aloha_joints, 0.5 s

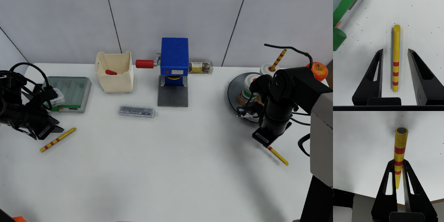R joints 10 124 -100 79 -7 -30, 304 -301 45, -20 -17 -97, 65 -76 0, 10. L joints 11 107 -75 45 -18 56, 336 348 61, 24 -25 -94, -72 -69 0, 31. Camera 56 0 656, 50 2 -86, 3 -100 0
[0.188, 1.875, -1.312, 0.785, -0.305, 0.985, 0.33, 0.170, 2.167, -1.744, 1.374, -0.127, -0.525, 0.11]

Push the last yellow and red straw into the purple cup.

[0.145, 1.925, -1.132, 0.551, -0.298, 0.954, 0.34, 0.078, 2.030, -1.835, 1.312, 0.043, -0.625, 0.00]
